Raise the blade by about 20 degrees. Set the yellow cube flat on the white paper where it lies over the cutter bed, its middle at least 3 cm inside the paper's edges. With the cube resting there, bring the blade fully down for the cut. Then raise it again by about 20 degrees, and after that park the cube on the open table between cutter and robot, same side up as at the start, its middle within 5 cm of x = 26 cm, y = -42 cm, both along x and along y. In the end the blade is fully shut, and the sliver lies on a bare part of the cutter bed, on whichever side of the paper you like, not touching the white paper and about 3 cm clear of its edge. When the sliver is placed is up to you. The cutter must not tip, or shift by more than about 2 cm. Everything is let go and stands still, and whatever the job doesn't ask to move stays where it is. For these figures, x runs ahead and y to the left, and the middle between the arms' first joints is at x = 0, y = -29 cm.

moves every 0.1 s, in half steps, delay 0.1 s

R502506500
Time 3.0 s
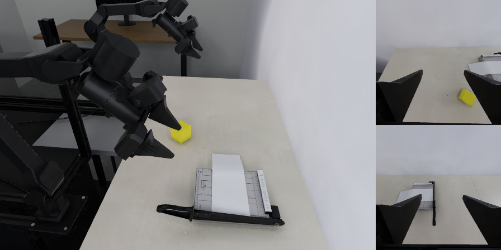C535 R496581346578562490487501401086 L515586493575565490486501401086

R510524501
R521548504500500502500
R527572507500498504500
R527594509500498504500
R521610512500498504500
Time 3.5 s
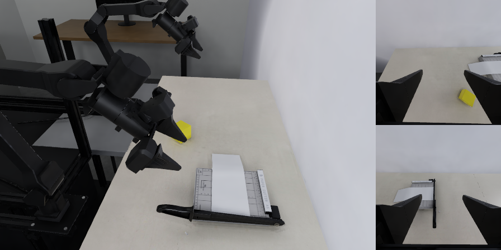C535 R500596347576564491488500401086 L515586493575565490486501401086

R512622515501498506500
R502630518501498506500
R488634519501498506500
R476628519501498506500
R466616518501498506500
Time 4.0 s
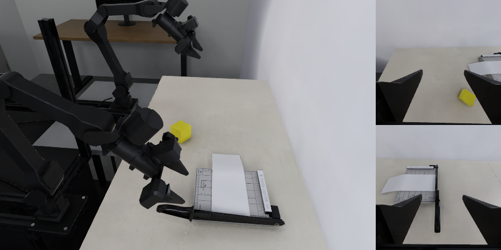C535 R498628352573568493490500400086 L515586493575565490486501401086

R457604517501496506500
R455588513
R457570511500498502500
R465550508
R478528504
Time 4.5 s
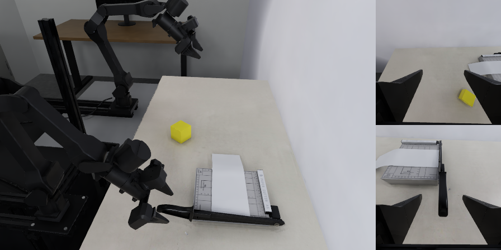C535 R488648355570571495492500400086 L515586493575565490486501401086

R492510501
hold
hold
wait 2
L501512490500504502500
L500546464503516506500
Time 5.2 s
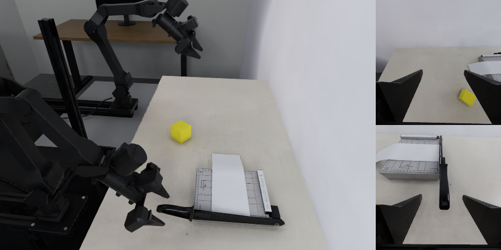C535 R486649355571571495492500400086 L515586493575566490486501401086

L494590428505530512500
L482626401505542514500
L460650388506550517500
L436658390508554517500
L417652402508554515500
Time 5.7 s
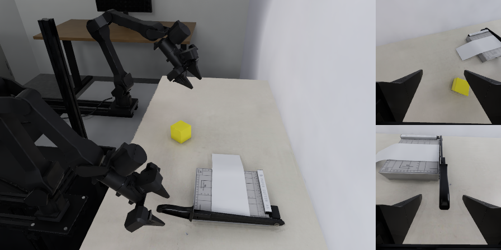C535 R487649355571571495492500400086 L506617470558575468451501413086

L410634425507546513500
L420604448505536512500
L447564471505524508500
L479526490502510502500
L496504498
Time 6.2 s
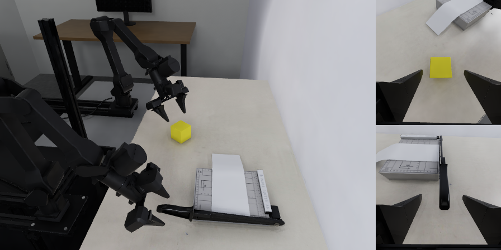C535 R487649355571571495492500400086 L490639458541581458429500430086

hold
hold
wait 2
L504508498
L513528491
L523552488498496498500
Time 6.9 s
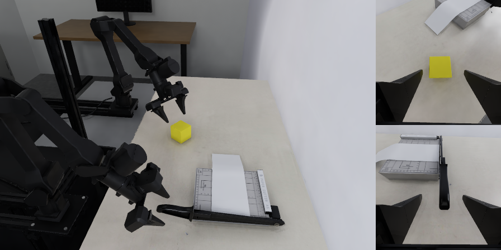C535 R487649355571571495492500400086 L491641458541581458429500430086

L525568487496496496500
L521572490496496496500
L513562493
L508540497500496498500
L504516500
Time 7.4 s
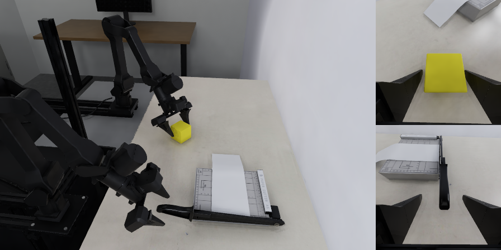C535 R487649355571571495492500400086 L495656456544578457431500428086

L500506502
hold
hold
hold
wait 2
R500498500500502502460 L500500498500500500460
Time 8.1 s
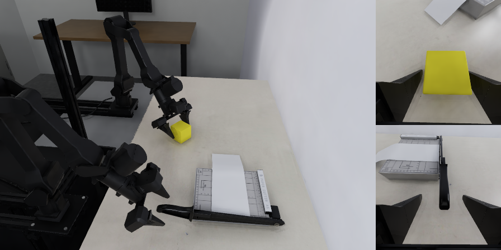C535 R487649355571571495492500400086 L495657456545579458432500427086

R498496498500504502460 L498500498500500500460
R500496498500502500460 L500498498498500500476
R500500500500500500460 L500500498500502500491
R500500502500500500479 L500500500500500500491
R500500500500500500490 L500498500500500500491
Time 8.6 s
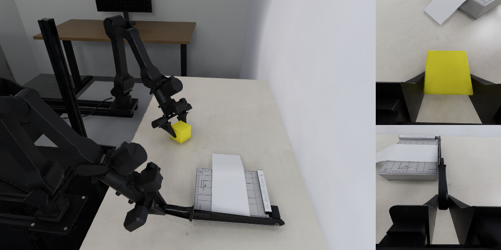C535 R486649355570571494491500400016 L495657456545578457431500427056

R500500500498500500492
R500500500500500500493
R500500500500500500493
hold
hold
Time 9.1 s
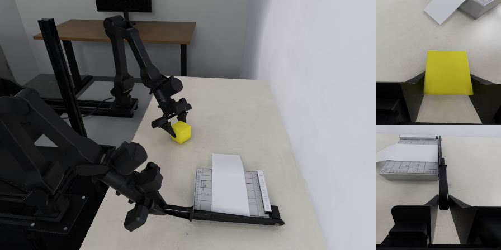C535 R486649355570571494491500400015 L495657456545579457431500427056

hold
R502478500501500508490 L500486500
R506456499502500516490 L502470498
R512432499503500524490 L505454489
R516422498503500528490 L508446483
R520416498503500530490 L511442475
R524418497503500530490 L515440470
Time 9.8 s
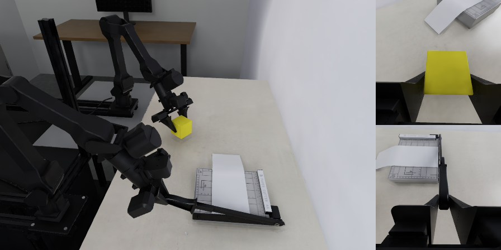C535 R489634355553584495491500400015 L496646452544579457431500428056

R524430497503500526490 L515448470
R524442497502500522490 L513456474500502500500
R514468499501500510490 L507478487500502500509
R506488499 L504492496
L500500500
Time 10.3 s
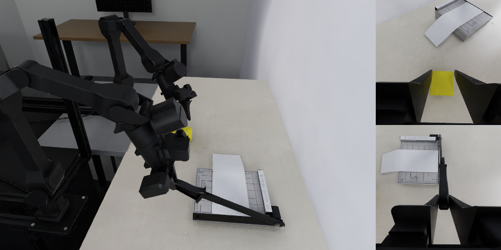C535 R494623354540592496491500400015 L499638448545578457430500428045

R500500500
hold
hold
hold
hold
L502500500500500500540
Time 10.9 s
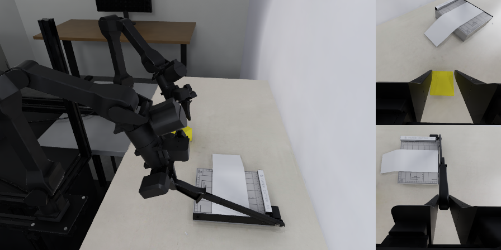C535 R493623354540591496491500400015 L499638448544579457430500428045

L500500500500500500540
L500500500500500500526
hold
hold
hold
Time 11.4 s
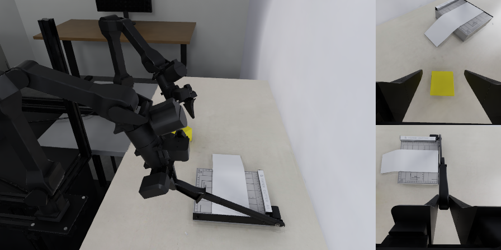C535 R493623354540591496491500400015 L499638448544579457430500428086

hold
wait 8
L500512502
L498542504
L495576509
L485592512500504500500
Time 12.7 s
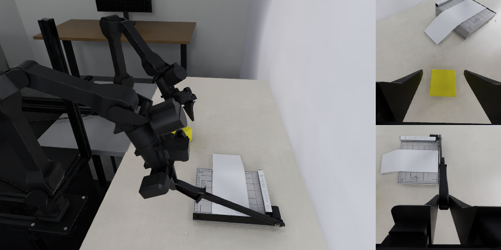C535 R494623354540591496491500400015 L499646449545579457431500428086

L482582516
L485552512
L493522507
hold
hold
